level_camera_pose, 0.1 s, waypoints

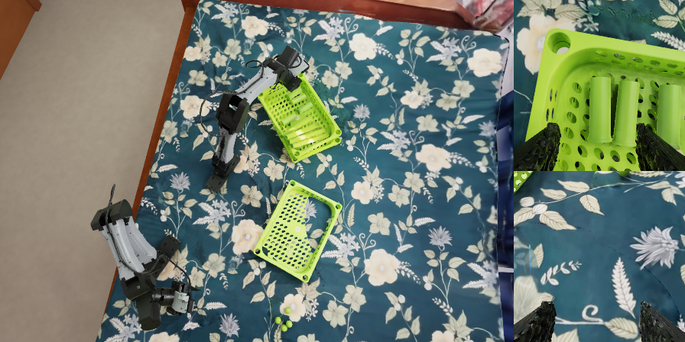R -224 1111 -150, 76 64 -12, -14 -2 -99, 55. L 166 1081 746, 45 83 33, 60 -1 -80, 51. Camera 1265, 0 96 29, 100 0 0
R444778212576564488486498401055 L542770436545583533560499420051

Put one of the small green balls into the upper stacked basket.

R444778212576564489486499401055 L546770433545583534561499421052
